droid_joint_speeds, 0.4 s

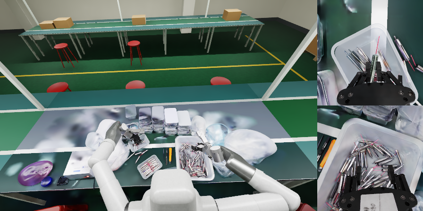R joints 112 85 -117 -130 112 38 -32, 420 -233 190, 62 23 -75, 35 -94 0, 50. L joints -93 34 124 -50 -55 -1 -65, 542 224 71, 4 -49 -87, -100 -6 -1, 11. Camera -68 36 1161, 69 1 -72, -2 -100 -3

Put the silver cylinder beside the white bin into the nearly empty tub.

[0.00, 0.00, 0.00, 0.00, 0.00, 0.00, 0.00, 0.29, 0.15, -0.04, 0.00, 0.16, -0.01, -0.11, 0.01, 0.66]
